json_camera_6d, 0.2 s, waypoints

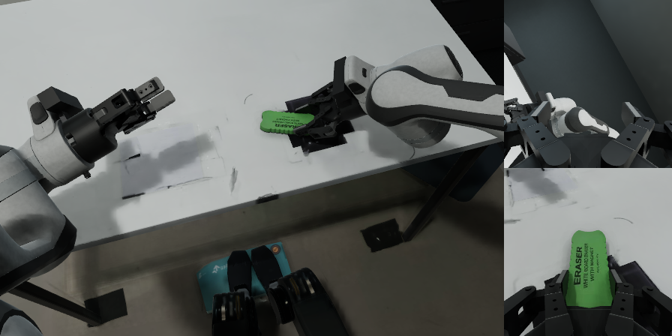R 114 -108 929, -74 25 63, 14 -85 50, 47. L -136 -119 635, 85 -52 2, 2 -1 -100, 85. Camera 769, 0 -51 -86
{"right": {"position": [0.114, -0.108, 0.929], "rotation": [-0.657, -0.463, -0.594, 0.145, -0.852, 0.504], "gripper": 0.047}, "left": {"position": [-0.136, -0.119, 0.635], "rotation": [-0.523, -0.852, 0.002, 0.019, -0.014, -1.000], "gripper": 0.085}}

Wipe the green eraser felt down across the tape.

{"right": {"position": [0.121, -0.104, 0.939], "rotation": [-0.658, -0.471, -0.588, 0.150, -0.847, 0.510], "gripper": 0.007}, "left": {"position": [-0.136, -0.118, 0.636], "rotation": [-0.524, -0.850, 0.057, 0.015, -0.076, -0.997], "gripper": 0.085}}
